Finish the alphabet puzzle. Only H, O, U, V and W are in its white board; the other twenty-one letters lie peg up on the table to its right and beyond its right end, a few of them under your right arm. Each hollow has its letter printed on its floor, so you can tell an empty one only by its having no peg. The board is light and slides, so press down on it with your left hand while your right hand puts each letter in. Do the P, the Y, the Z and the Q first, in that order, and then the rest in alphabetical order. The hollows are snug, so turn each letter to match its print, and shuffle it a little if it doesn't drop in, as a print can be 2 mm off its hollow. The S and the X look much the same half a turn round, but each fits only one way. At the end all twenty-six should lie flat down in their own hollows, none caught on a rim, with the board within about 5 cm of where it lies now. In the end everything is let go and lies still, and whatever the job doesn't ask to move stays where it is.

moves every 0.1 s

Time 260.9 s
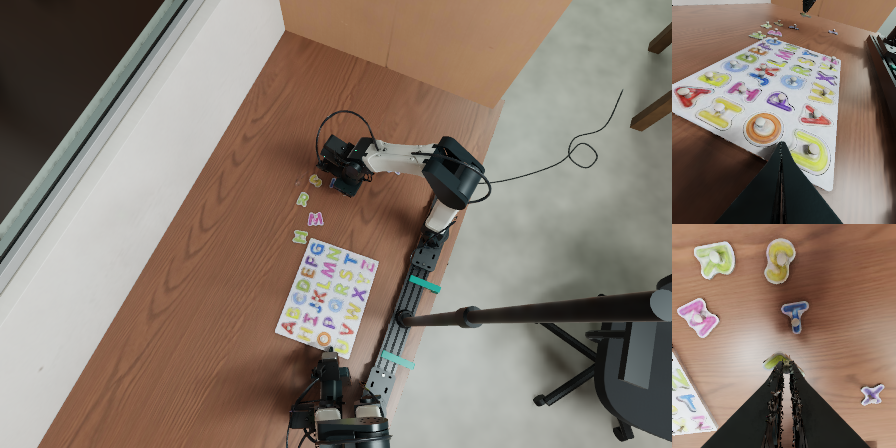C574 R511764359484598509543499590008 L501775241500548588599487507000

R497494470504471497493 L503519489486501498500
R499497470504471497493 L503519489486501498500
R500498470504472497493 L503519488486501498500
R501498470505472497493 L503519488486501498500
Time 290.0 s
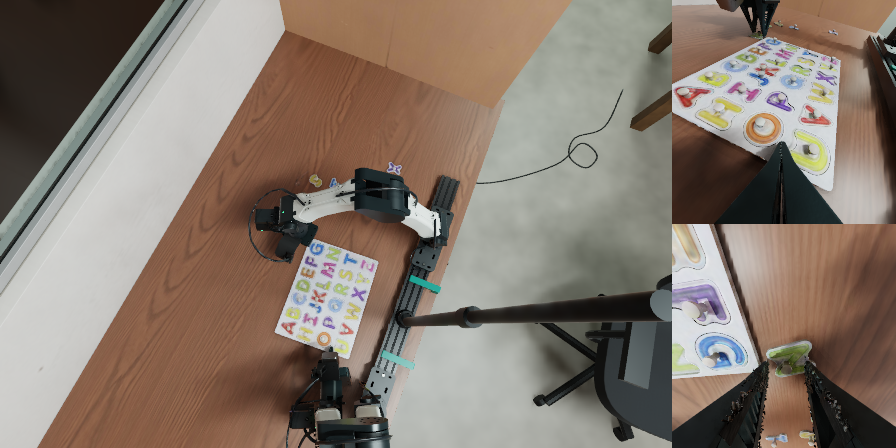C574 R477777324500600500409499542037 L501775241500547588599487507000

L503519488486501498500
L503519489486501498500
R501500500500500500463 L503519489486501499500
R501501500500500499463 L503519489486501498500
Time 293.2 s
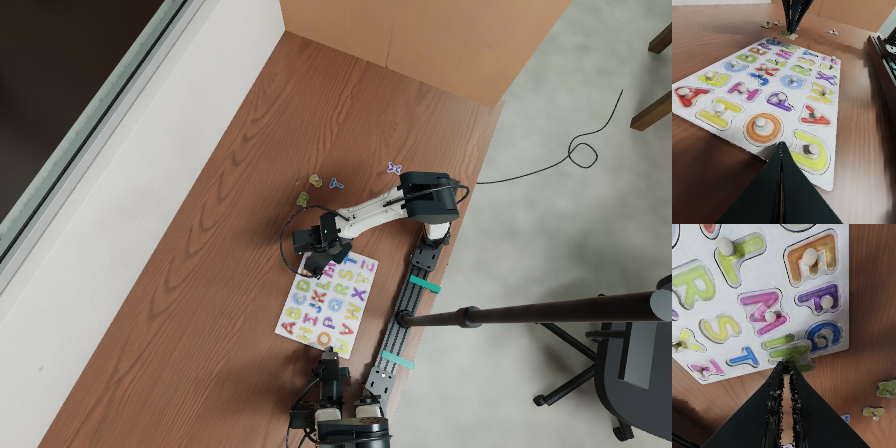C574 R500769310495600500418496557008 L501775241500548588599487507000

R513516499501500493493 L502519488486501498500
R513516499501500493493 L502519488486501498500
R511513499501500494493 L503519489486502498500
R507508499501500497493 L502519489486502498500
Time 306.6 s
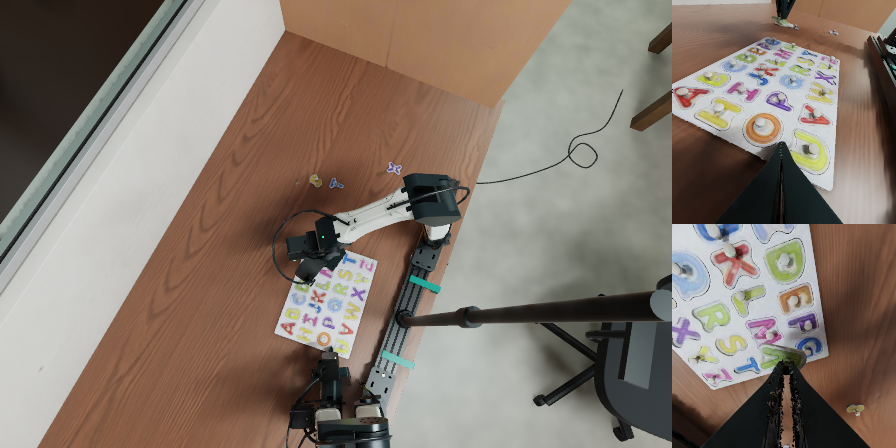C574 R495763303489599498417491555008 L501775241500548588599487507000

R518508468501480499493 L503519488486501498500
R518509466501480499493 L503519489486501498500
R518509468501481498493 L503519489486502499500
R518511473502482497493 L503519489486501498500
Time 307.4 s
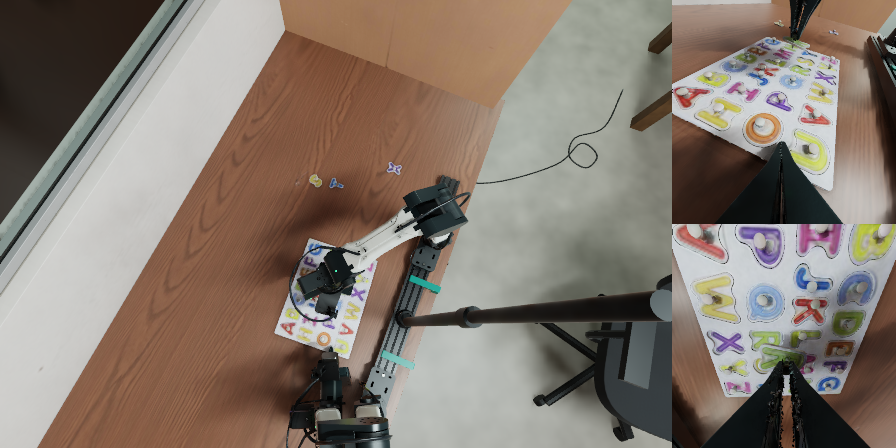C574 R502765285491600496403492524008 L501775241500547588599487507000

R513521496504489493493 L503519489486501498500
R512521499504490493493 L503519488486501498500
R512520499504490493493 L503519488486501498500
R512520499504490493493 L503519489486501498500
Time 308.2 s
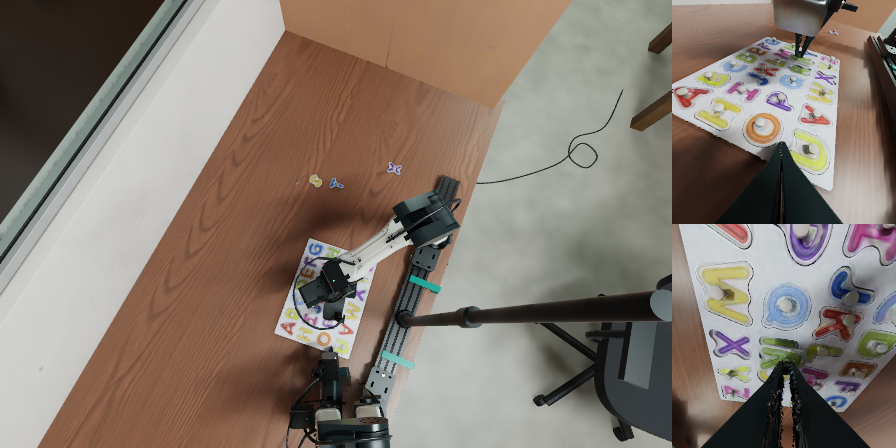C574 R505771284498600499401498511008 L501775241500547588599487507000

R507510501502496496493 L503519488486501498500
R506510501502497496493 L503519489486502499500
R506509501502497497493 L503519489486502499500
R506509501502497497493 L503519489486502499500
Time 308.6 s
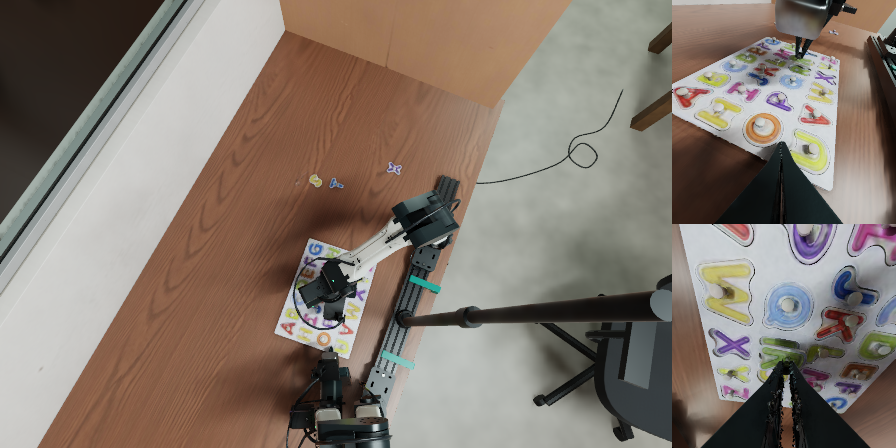C574 R505772284499600500400499510008 L501775241500547588599487507000

R506508501502497497493 L503519488486501498500
R505506501501498497493 L503519488486501498500
R504504501 L502519489486501499500
R502502501 L503519489486502499500
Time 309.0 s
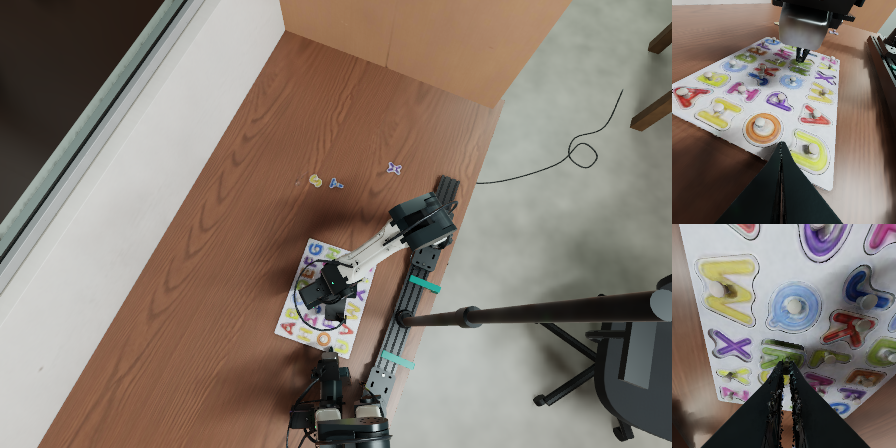C574 R506773284500600500400500507008 L501775241500547588599487507000

R502501501 L503519489486502498500
R502501501 L503519488486501498500
R502501501 L502519488486501499500
L502519489486501499500
L503519489486502498500
L503519489486501498500
L502519488486501498500
R500503501 L503519488486501498500
R500506501501500499493 L503519489486501498500
R502509502502500498493 L503519489485502499500
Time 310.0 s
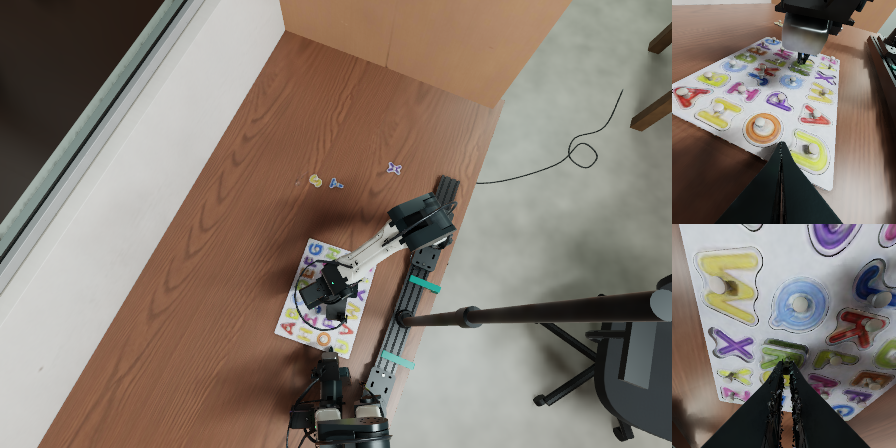C574 R507775284502600502400502507008 L501775241500547588599487507000

R502509501502500498493 L503519489486502498500
R501508501501500498493 L503519488486501498500
R500503500 L502519488485501499500
R499501499500500500493 L502519488486501499500
R498501499 L502519488486501499500
R498501499 L503519489486501498500
R499501499 L503519489486502498500
R499501499 L503519489486502498500
R499501499 L502519488486501499500
R499501499 L502519488485501499500
L503519488486501498500
L503519488486501498500
R495498499500500503493 L502519489485501499500
R491494499500501506493 L503519489486502499500
R489495497499501506493 L503519488486501498500
R487495495498501507493 L503519488486501498500
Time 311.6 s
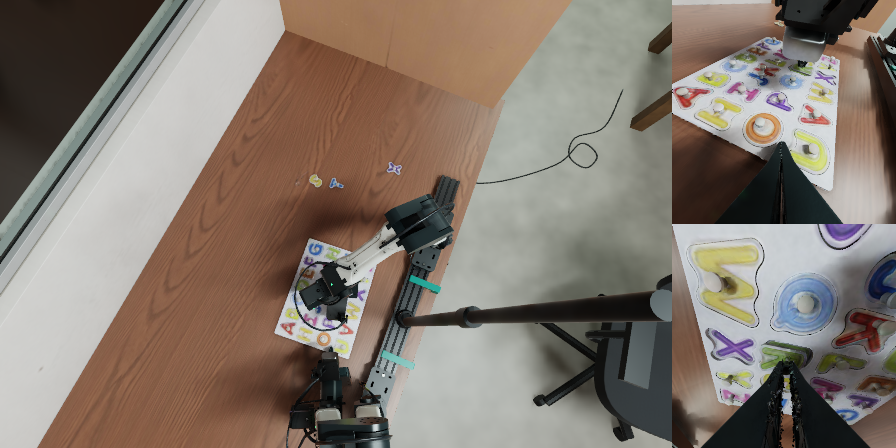C574 R507776284503600502400503507008 L501775241500547588599487507000

R487498495498501506493 L503519489486502499500
R489501497498501505493 L503519489485502499500
R495502498499501502493 L503519489486502498500
R498501499500501501493 L502519488486501498500
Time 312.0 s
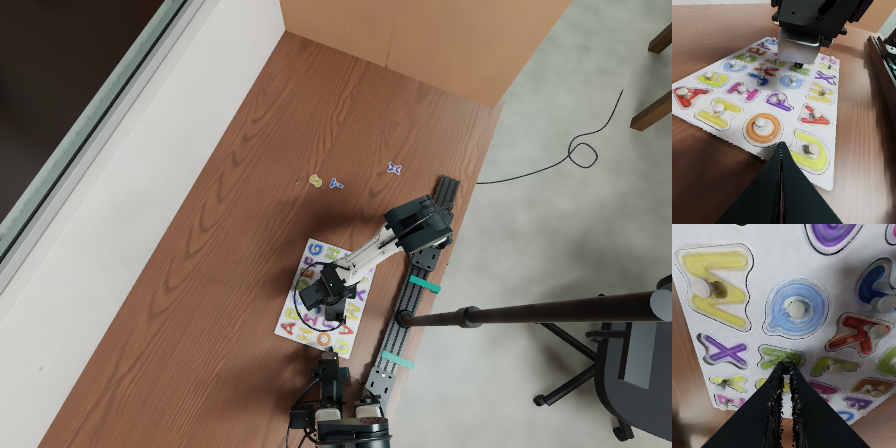C574 R506776284501600502400501507008 L501775241500547588599487507000

R498502499 L502519488486501499500
R500501500500501500493 L502519488485501499500
R503501501500501499493 L503519489486502499500
R502501501 L503519489486502499500
R502501501 L502519488485501498500
R502501501 L503519488486501498500
R502501501 L502519488486501499500
R502501501 L502519488485501499500
R502501501 L503519489485502499500
R502501501 L503519489486502498500
R502501501 L502519488486501499500
R502501501 L502519488486501499500
R502501501 L502519489486501499500
R502501501 L503519489485502498500
R501500501500500500521 L503519489486501498500
R499499500500500500521 L502519488486501499500
R492479496497500507514 L503519488486501498500
R482459492493501515500 L503519489486501498500
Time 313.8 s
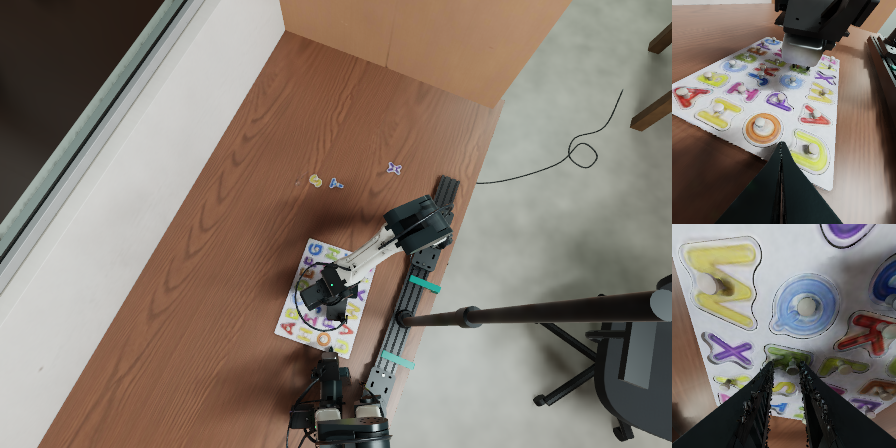C574 R507776284502600502400502507027 L501775241500547588599487507000

R481451497493502515510 L503519489486502498500
R481449501494502513510 L503519489486501498500
R482460514496502509505 L502519488486501499500
R480467524498502508500 L503519488486501498500
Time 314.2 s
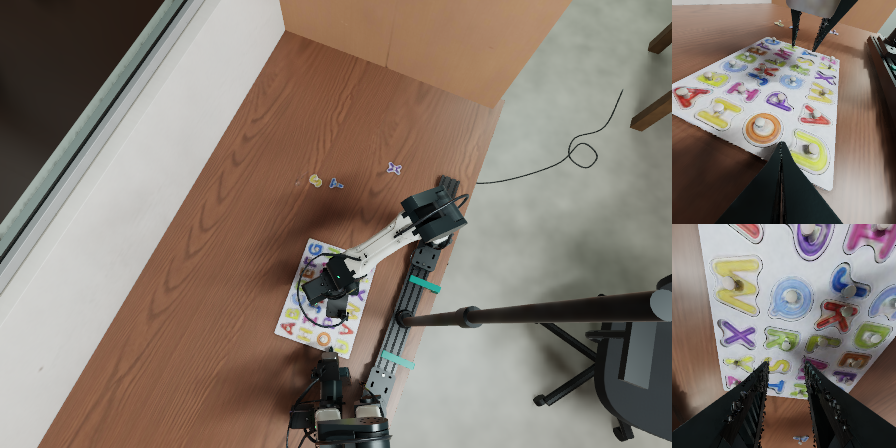C574 R506768286496600499401496510037 L501775241500547588599487507000

R475470534498502509500 L503519489486501498500
R476472538498499509500 L503519489486502499500
R478476538499498508500 L503519489486502498500
R482479539500497507500 L503519488486501498500
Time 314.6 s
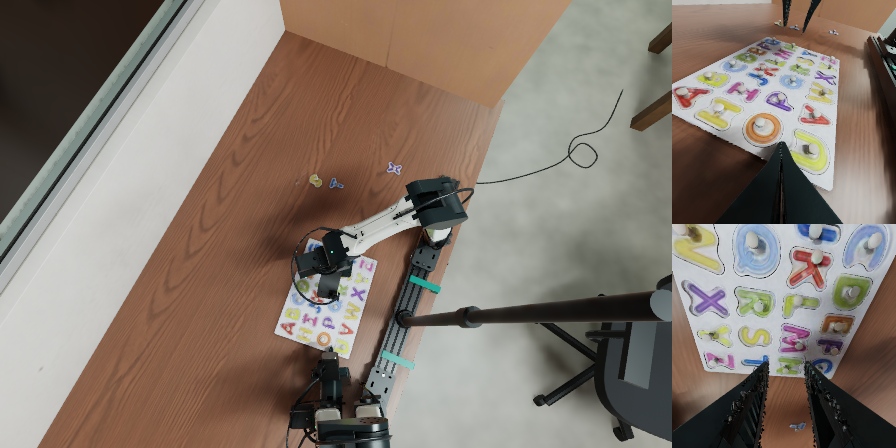C574 R501764299493600499401493515037 L501775241500547588599487507000

R484482541501496506500 L502519488486501499500
R484483544501496506500 L502519489485501499500
R488483530501496506500 L503519489486502498500
R488484530501496506500 L503519488486501498500
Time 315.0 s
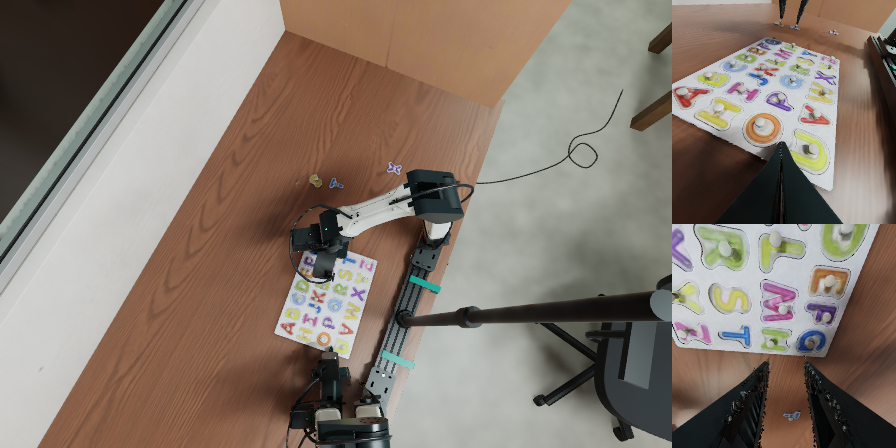C574 R498764311493600501402492516037 L501775241500547588599487507000

R487485534501496506500 L503519488486501499500
R485486543501497506500 L502519489486502499500
R487486531501497505500 L503519489486502498500
R485487530501496505500 L503519489485502498500
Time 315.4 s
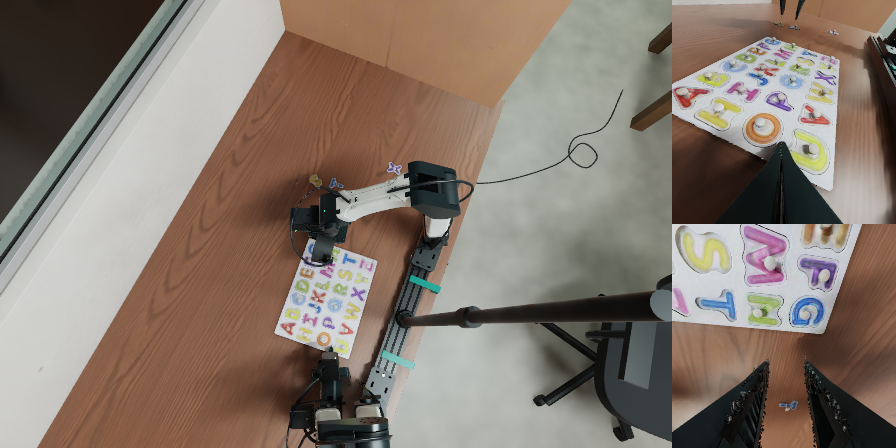C574 R497764322493600502402493517037 L501775241500547588599487507000

R482488535502496505500 L502519488486501499500
R480489544502497505500 L502519488486501499500
R480489546502497505500 L502519488486501499500
R479489547502497505500 L503519489486502499500
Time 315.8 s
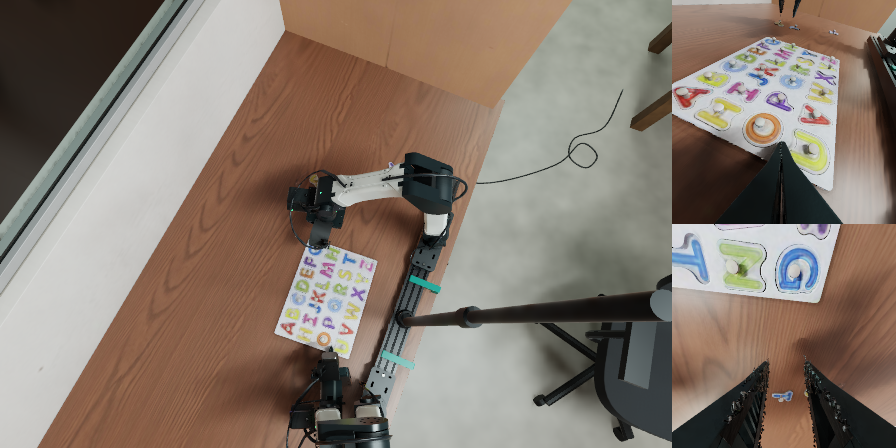C574 R495765334494600503402493518037 L501775241500547588599487507000

R479489547502496505500 L503519489485502498500
R480490547502496505500 L503519489485502498500
R481492547502496504500 L502519488486501499500
R481492547502496504500 L502519488486501499500
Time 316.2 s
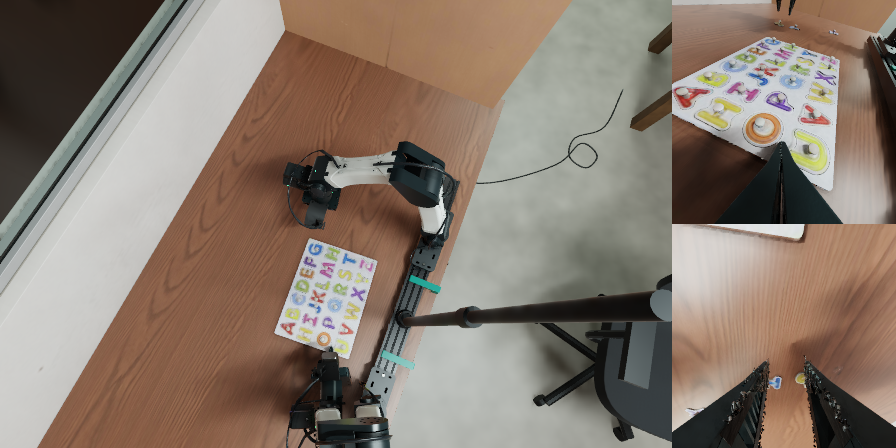C574 R492766349494600504402493519037 L501775241500547588599487507000

R481493547502497504500 L502519488486501499500
R482493548502497504500 L503519489485502499500
R484492544502497504500 L503519489486502498500
R486495541501497503500 L502519488486501498500
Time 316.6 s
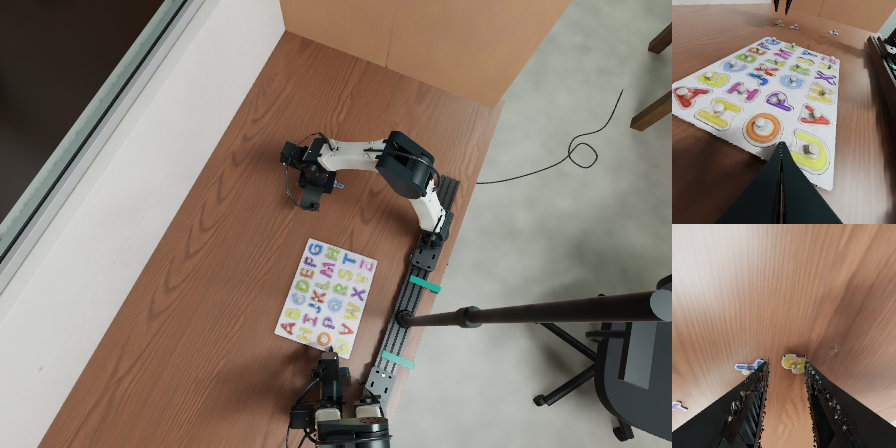C574 R489769362494600505402493520037 L501775241500547588599487507000

R487497536501497502500 L502519488486501499500
R487498532500497502500 L502519489485502499500
R490501524500497501500 L503519489485502499500
R492501518499498501500 L502519488486501499500
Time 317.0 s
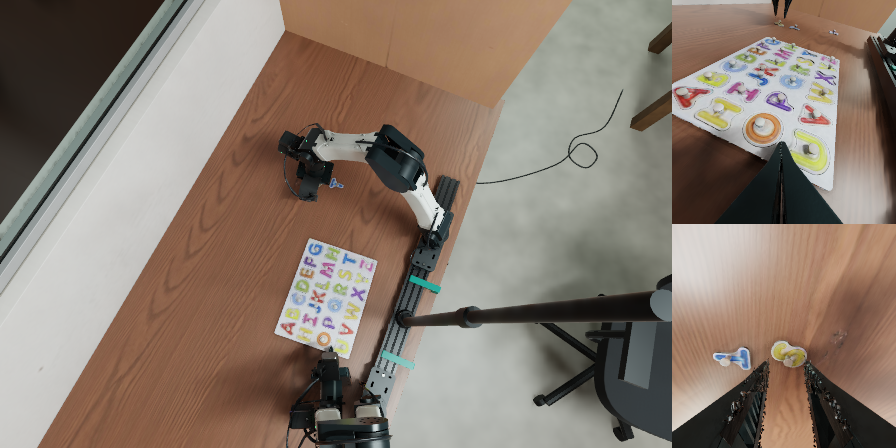C574 R488773370497600504402496520037 L501775241500547588599487507000

R494501513 L502519488486501499500
R493499512499499502500 L503519488485501498500
R492494511500499503500 L503519489485502498500
R491494510500499503500 L502519489486502499500
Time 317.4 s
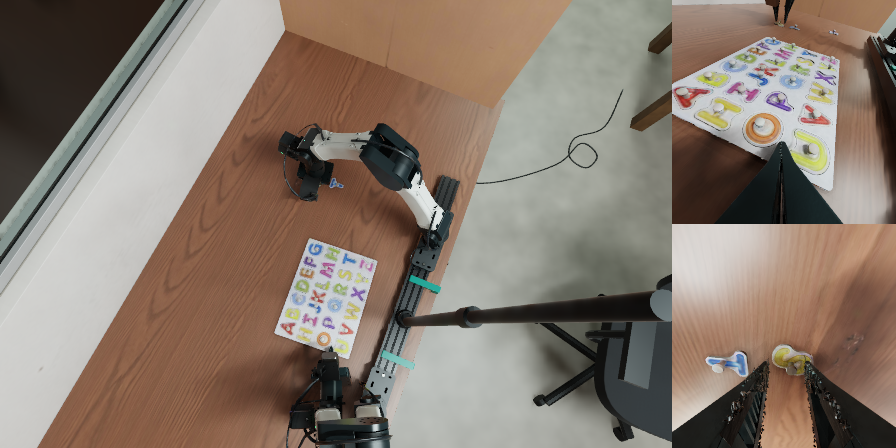C574 R488776371500600502402500521037 L501775241500547588599487507000

R492494508500498503500 L502519488486501499500
R493496508499498502500 L502519488486501499500
R494497507 L502519488485501498500
R493496508499499503500 L503519489485502498500
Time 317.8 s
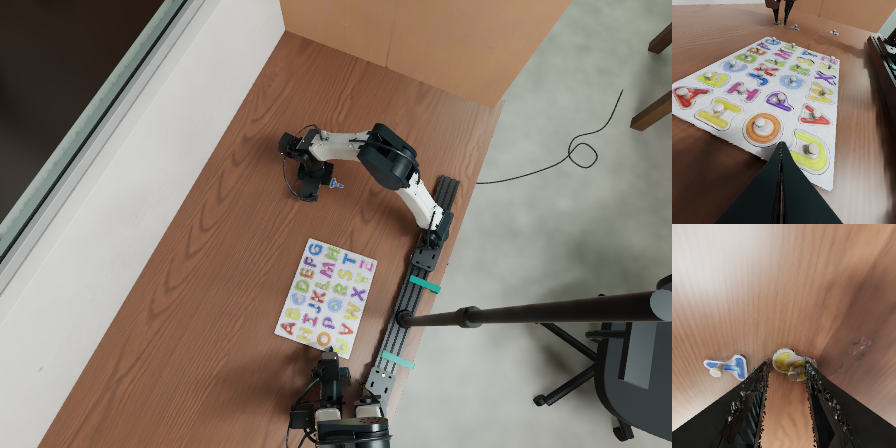C574 R489778371502600501402501520037 L501775241500547588599487507000

R493495508500499503500 L502519489486502499500
R493495508500499503500 L502519488486501499500
R493495508500499503500 L502519488485501499500
R493495508500499503500 L502519488486501499500
R493495508500499503500 L502519488486501499500
R495495506 L503519489486502498500
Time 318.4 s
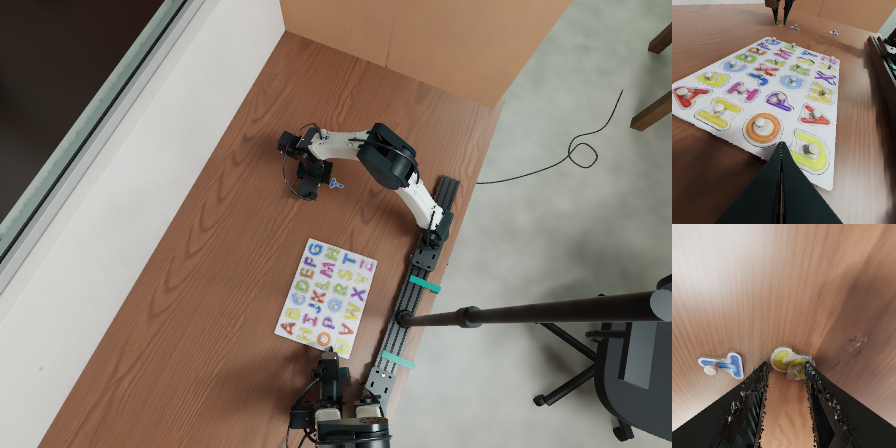C574 R488778372501600501402501520037 L501775241500547588599487507000

R496495504 L503519489485502498500
R497495502 L502519489485502499500
R497496501 L502519488486501499500
R498497500 L502519488486501499500
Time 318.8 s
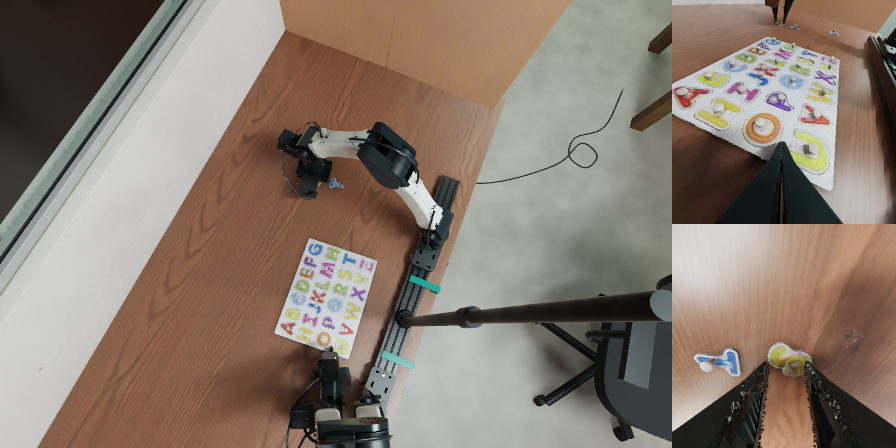C574 R487777373500600501402500519037 L501775241500547588599487507000

R499497500 L502519488486501499500
R499497500 L503519489485502498500
R499498500 L503519489486502498500
R499498500 L502519488486501499500
R500498500 L502519488485501499500
R500498500 L502519489485502499500
R500498500 L502519489486501499500
R500498500 L502519488486501499500
R500498500 L503519488486501498500
R500498500 L503519488485501498500
R500498500 L503519489485502499500
R500498500 L502519489486502499500
R500498500 L502519488486501499500
L502519488486501499500
L503519489485501498500
R500499500500500500463 L503519489485502498500
R500499500500500500463 L503519488486501498500
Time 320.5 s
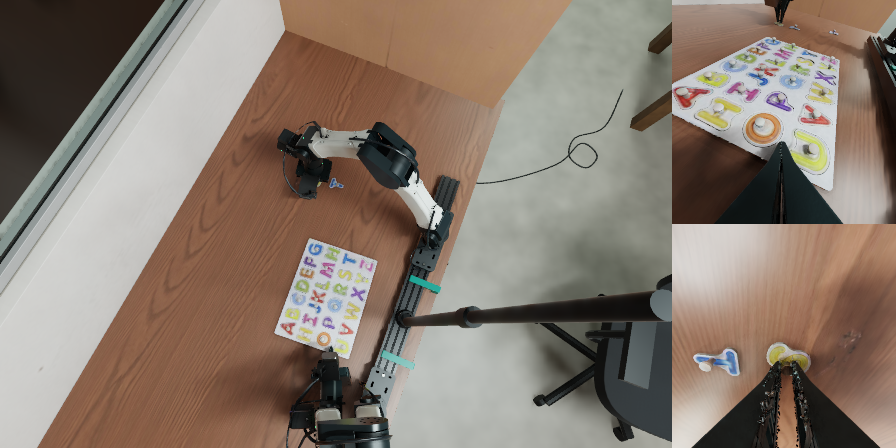C574 R487777373500600501402499519011 L501775241500547588599487507000

R500498500500500500487 L502519488486501499500
R500498500500500500493 L502519488486501499500
R495479503503503505493 L503519489485502499500
R489460505505506510493 L503519489485502498500
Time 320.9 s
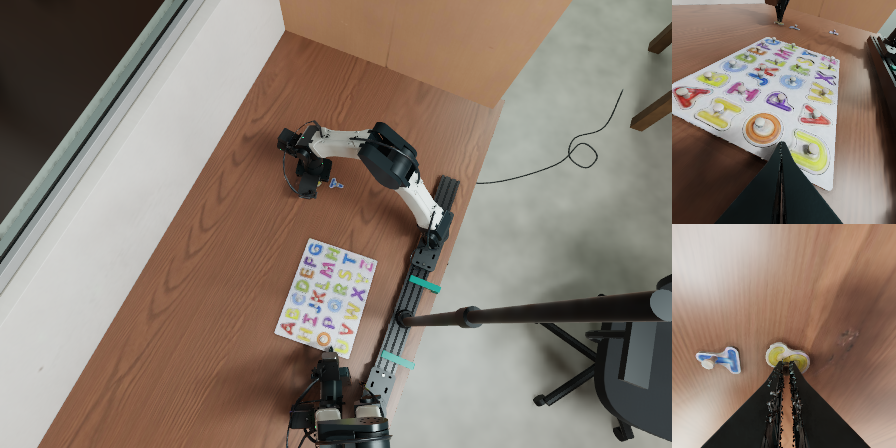C574 R487774373498600502402497520008 L501775241500547588599487507000

R491456501505514510493 L502519488486501498500
R496465495502521508493 L502519488486501499500
R501481484498526504493 L502519488486501499500
R506491476496529502493 L503519489485502499500
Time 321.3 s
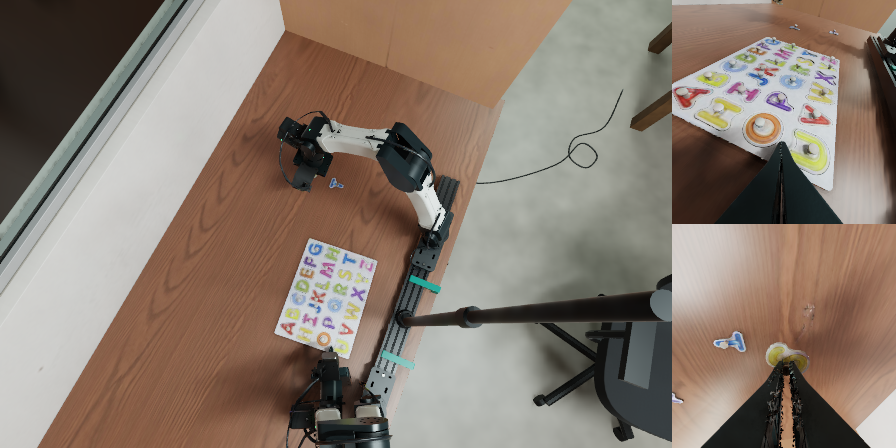C574 R485761373488599507408486538008 L501775241500547588599487507000

R508498468495530501493 L503519489485502499500
R509501464495530500493 L502519488486501499500
R509503465495530500493 L502519488486501499500
R509505466495531501493 L503519488486501498500
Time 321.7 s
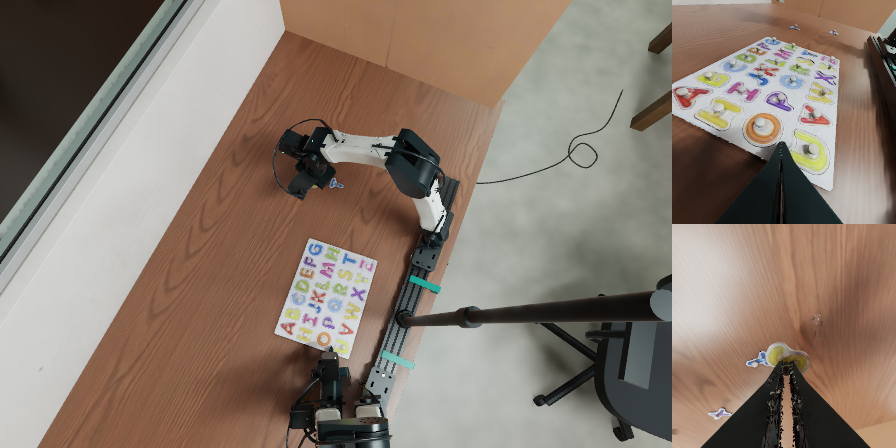C574 R488760363489599506422487561008 L501775241500547588599487507000

R510506466495531501493 L503519489486502498500
R509507467495532501493 L503519489485502499500
R507507468495532502493 L502519489485502499500
R506507467495532502493 L502519488486501499500
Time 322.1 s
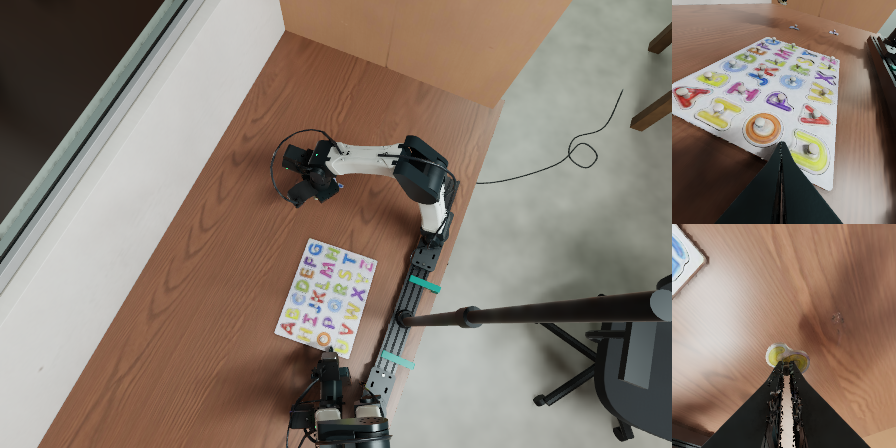C574 R491760353489599506443489582008 L501775241500547588599487507000

R507507467495531502493 L502519488486501499500
R507506467495531502493 L502519488486501499500
R507507467495532501493 L503519489485502498500
R507507467495532501493 L503519489486502498500
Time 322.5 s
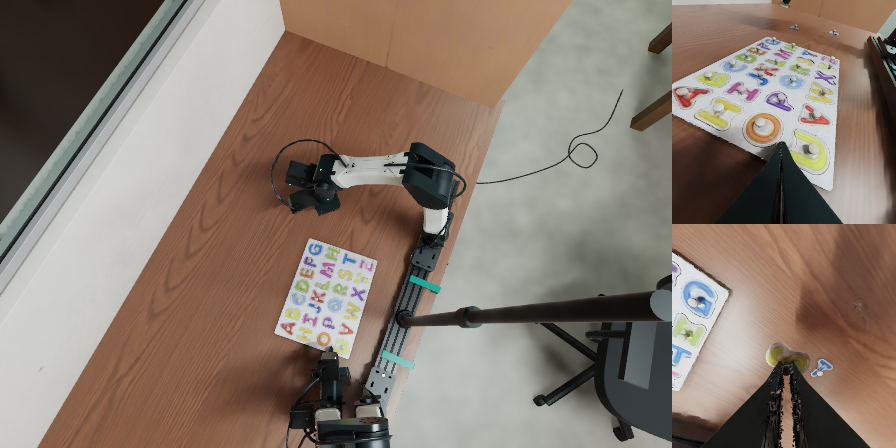C574 R493760343489599505469492595008 L501775241500547588599487507000

R507507467494532501493 L502519488486501499500
R508507467494532501493 L502519488485501499500
R507507467494532501493 L502519489485502499500
R508507467495532501493 L503519488486501499500
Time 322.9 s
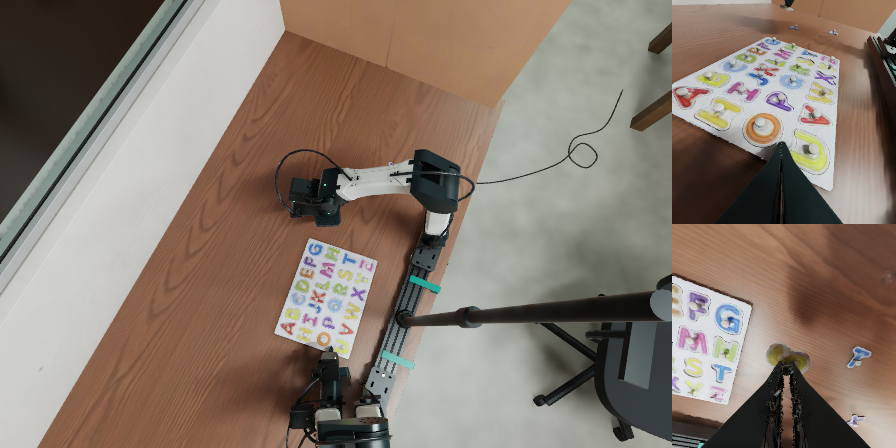C574 R496761333489599503497496600008 L501775241500547588599487507000

R508507467495532501493 L502519488486501499500
R509507468494532500493 L503519488485501498500
R509507468494532500493 L503519489485502498500
R509508468494532500493 L502519489486502499500
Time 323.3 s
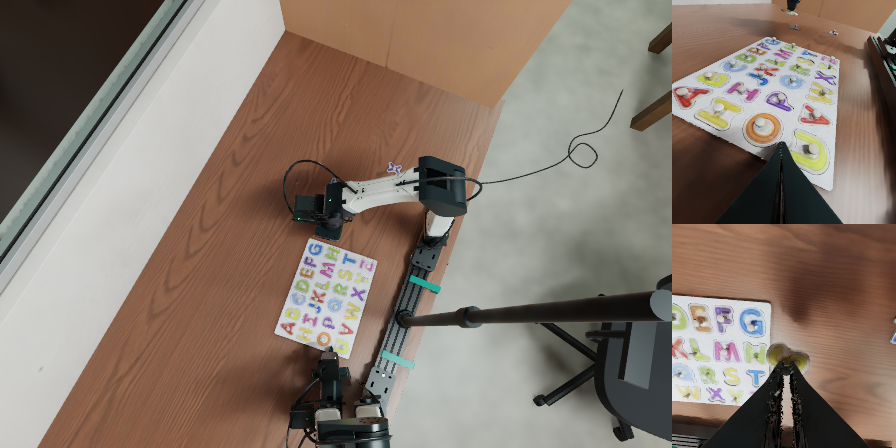C574 R498761323488599502525501597008 L501775241500547588599487507000

R509508468494532500493 L502519488486501499500
R509507468494533499493 L502519488485501499500
R510507468495533498493 L503519488485501499500
R510508468495533498493 L502519488486501499500
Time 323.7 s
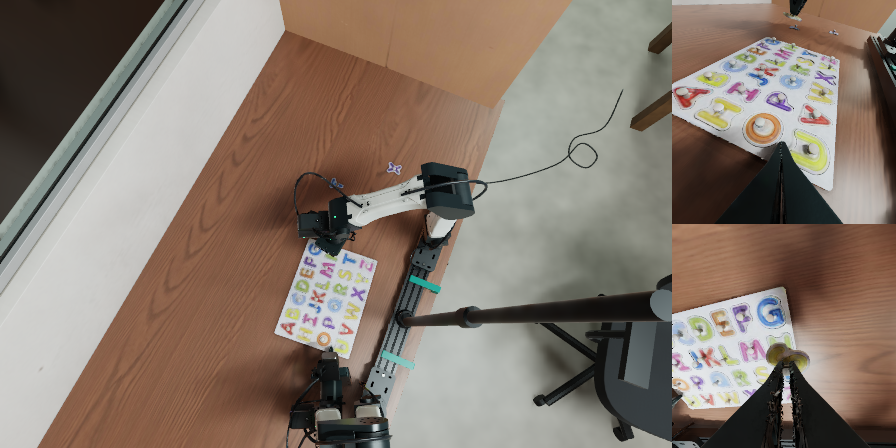C574 R501762313488599500551506586008 L501775241500547588599487507000

R511509469495533498493 L502519488486501499500
R511509470495533498493 L503519489486502498500
R511511470495532498493 L503519489486502498500
R511513470495532497493 L502519489485502499500
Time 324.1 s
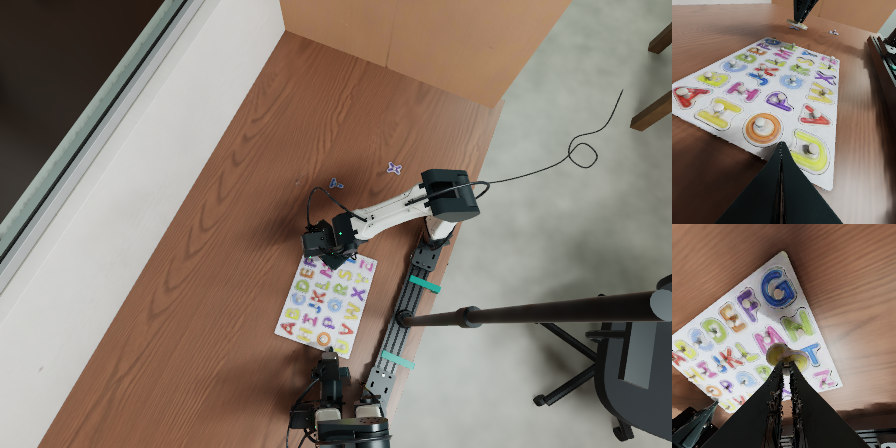C574 R503763303489599498574510567008 L501775241500547588599487507000

R513516473497530495493 L502519488485501499500
R513518478498527493493 L502519488486501499500
R513521483500523493493 L502519488486501499500
R511521489501517493493 L503519488485502499500
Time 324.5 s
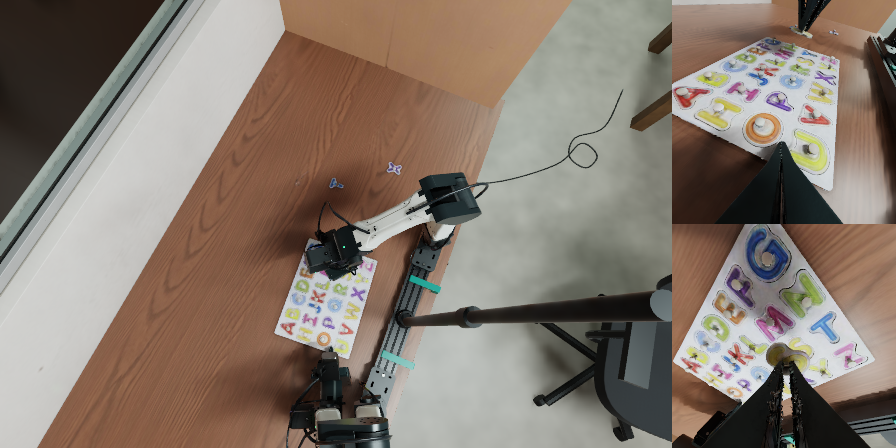C574 R506764295491599496587510548008 L501775241500547588599487507000

R511523493502514492493 L503519489485502498500
R511523497503512492493 L502519489486502499500
R511523497503510492493 L502519488486501499500
R510521497503509493493 L502519488486501499500
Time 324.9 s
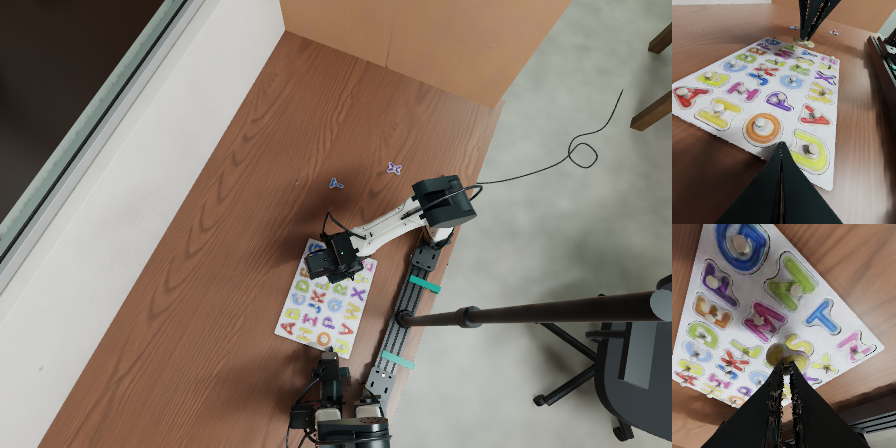C574 R507768294495600497593506537008 L501775241500547588599487507000

R510521498503508493493 L502519489486501499500
R510521498503507493493 L503519489485502498500
R510520498503507494493 L503519489486502498500
R509517498503505495493 L502519488486501499500
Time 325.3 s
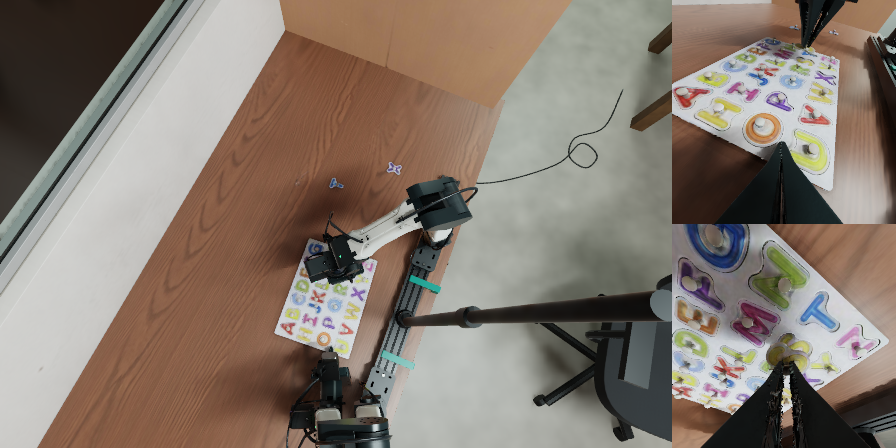C574 R508770293499600498595502531008 L501775241500547588599487507000

R508515499503503496493 L502519488485501499500
R507515500503501496493 L502519488486501499500
R507515500503501496493 L503519488486501498500
R507515500503500496493 L503519489485502498500
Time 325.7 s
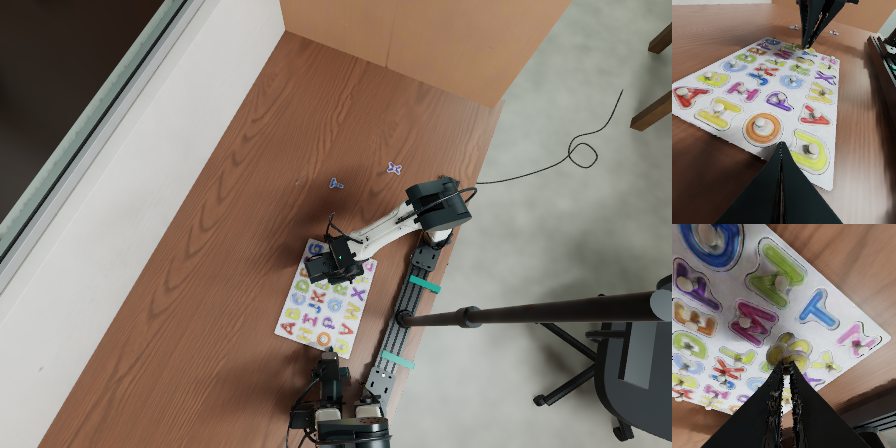C574 R509770293499600498596501529008 L501775241500547588599487507000

R507514500503500496493 L503519489486502499500
R506511502503500497493 L502519488486501499500
R503506502 L502519488485501499500
R501503502 L503519489485502499500
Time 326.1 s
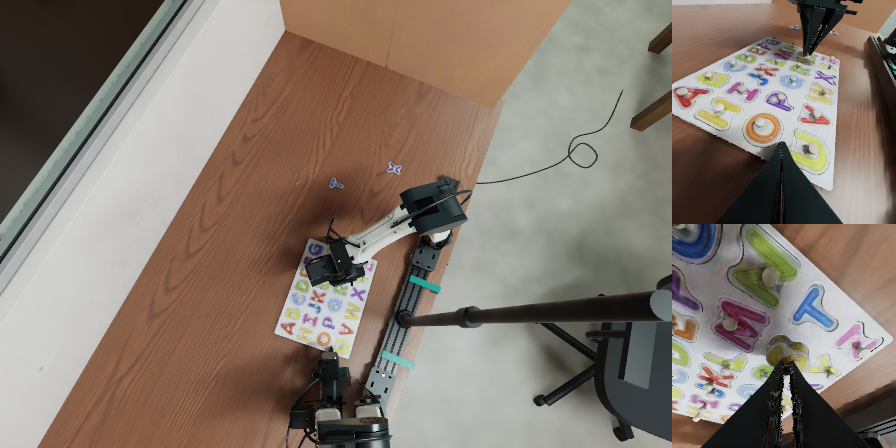C574 R510773292503600499596498529008 L501775241500547588599487507000

R500501502 L502519488485501499500
R500501502 L502519488486501499500
L503519488486501499500
L503519489486501498500
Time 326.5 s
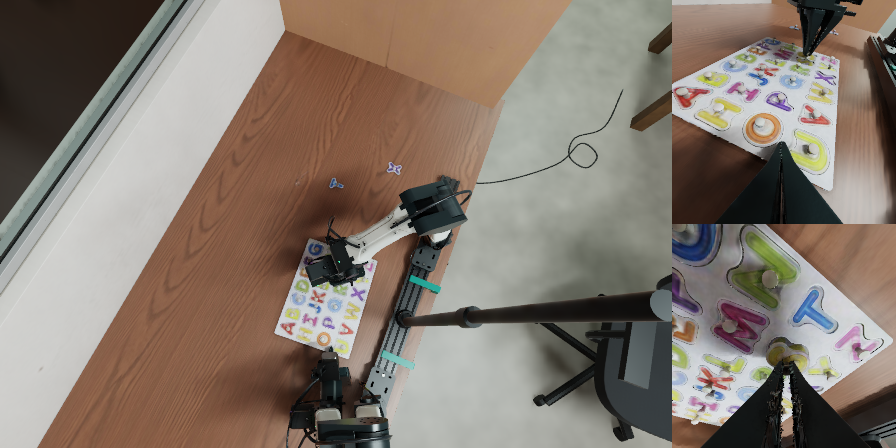C574 R510774293502600500596498529008 L501775241500547588599487507000

L503519489486502498500
L503519489486502498500
L502519488486501498500
R500503500 L502519488486501499500
R501505500501499499493 L502519488485501499500
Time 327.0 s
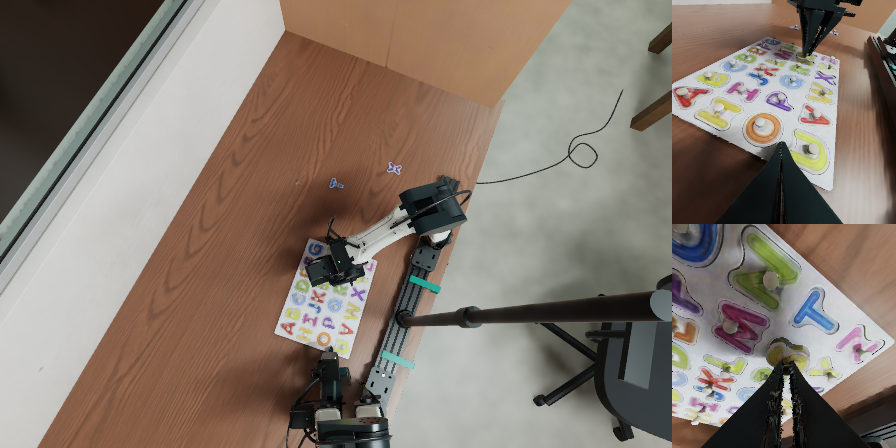C574 R510774293502600501596498529008 L501775241500547588599487507000

R503508501501499497493 L503519489485502499500
R504508502501499497493 L503519489486502499500
R503507502501500497493 L502519488486501499500
R501503501 L502519488485501499500
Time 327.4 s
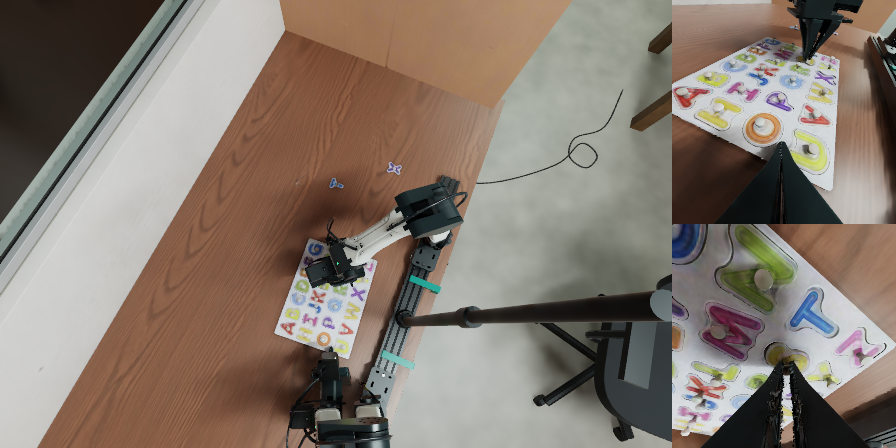C574 R511776293504600502596495529008 L501775241500547588599487507000

R500501501500500499493 L503519489485501498500
L503519489486501498500
L503519488486501498500
L503519488486501498500
L503519488485502499500
L503519489485502499500
L502519489486502499500
L502519488486501499500
L502519488485501499500
R495501499499500502493 L503519488485502499500
R490501497499499504493 L503519489486502499500
R491501498499499504493 L502519488486501499500
R489501497499500505493 L502519488485501499500
R487502496499500506493 L503519489486502499500
R490503498499500504493 L502519488486502499500
R498502500500499501493 L503519488485501498500
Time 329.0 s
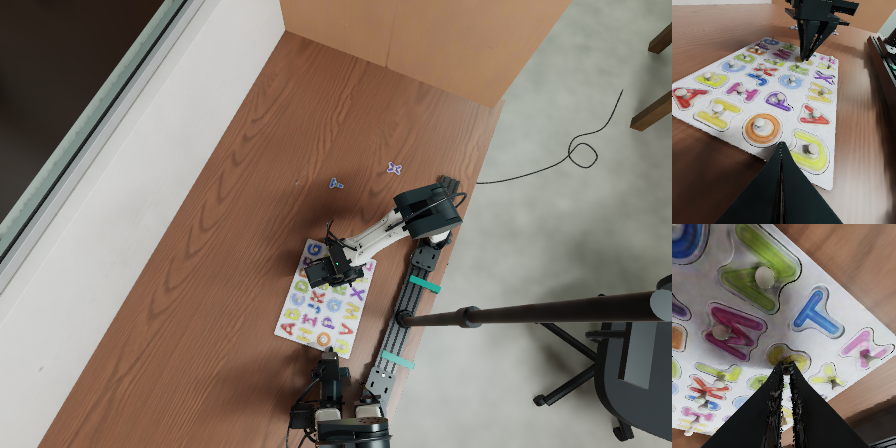C574 R510776293502600502596497529008 L501775241500547588599487507000

R500502500500499500493 L502519488485501499500
R502501501500500499493 L502519488485501499500
R505500502501500498493 L502519488485501499500
R504500502 L502519488485501499500
R503501501 L502519488485501499500
R503501501 L502519488485501499500
R503501501 L503519488486501498500
R503501501 L503519488485501498500
R503501501 L502519489485501499500
R503501501 L502519489485501499500
R503501501 L503519488486501498500
R503501501 L503519488486501498500
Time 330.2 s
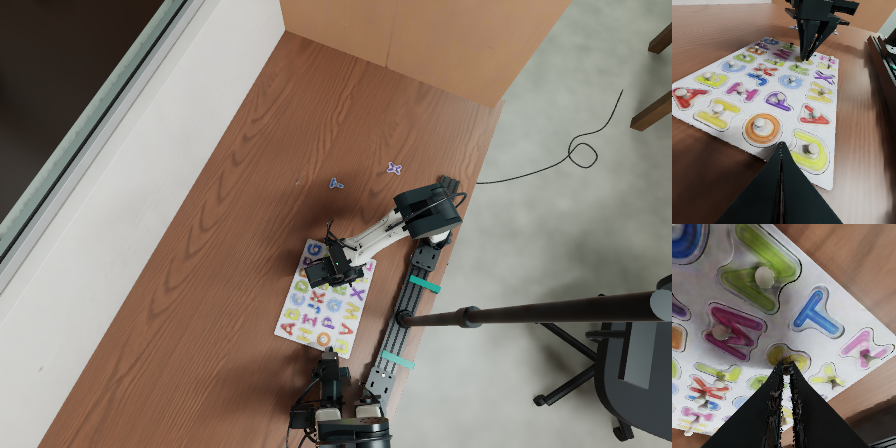C574 R510776293503600502596497529008 L501775241500548588599487507000

R503500501 L503519488486501498500
R502501501 L503519489486502499500
R501500501500500500522 L503519489486502499500
R499499500500500501522 L503519489486502498500
R492482498497498507516 L503519488486501498500
R483464494494496515500 L502519488486501499500
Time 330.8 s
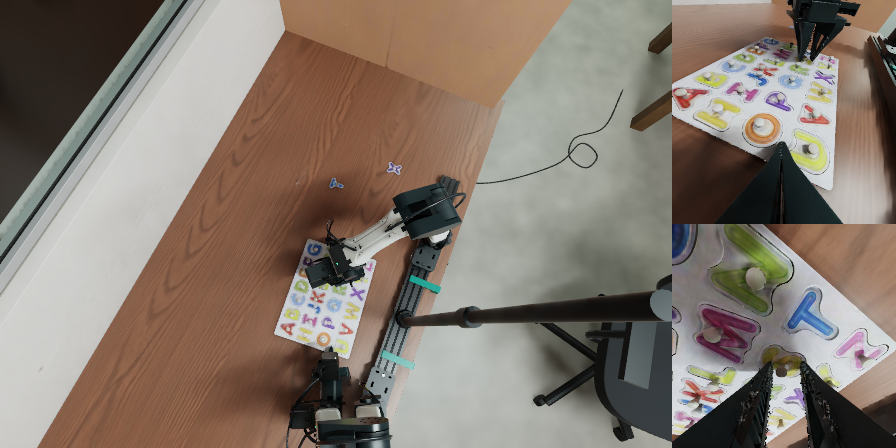C574 R510776293503600502596496529029 L501775241500548588599487507000

R481455498494491516508 L502519489486502499500
R483453503496487514508 L503519489486502499500
R487464516499483510500 L503519489486502498500
R482469526499482510500 L503519488486501498500
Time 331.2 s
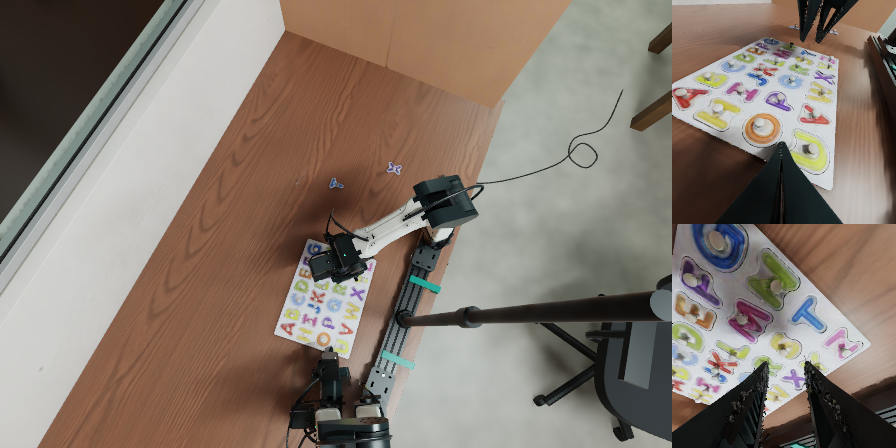C574 R510767296497600500592503540036 L501775241500548588599487507000

R480473536500482511500 L502519488486501499500
R481477539501482511500 L502519489486501499500
R484480537501483510500 L503519489486502499500
R488484539502483508500 L503519489486501498500
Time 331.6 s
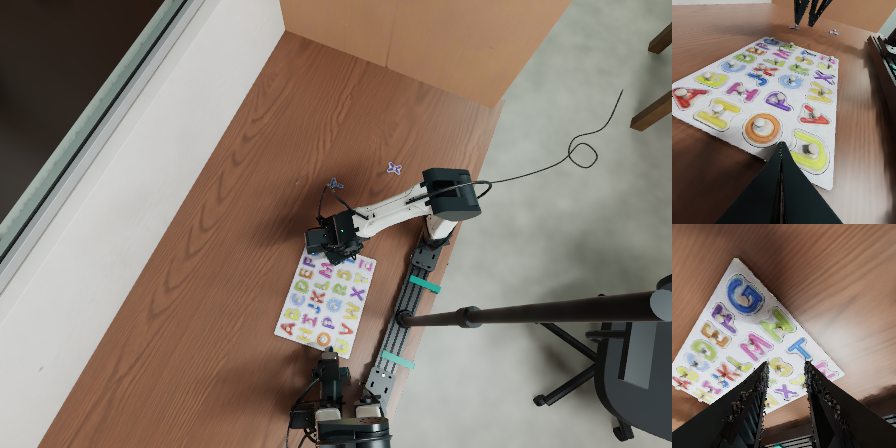C574 R506764309493600500586506551036 L501775241500548588599487507000

R490486541503483507500 L503519488486501498500
R491487540503483507500 L503519488486501498500
R492489540503483506500 L503519489486501498500
R492490542504482506500 L503519489486502499500
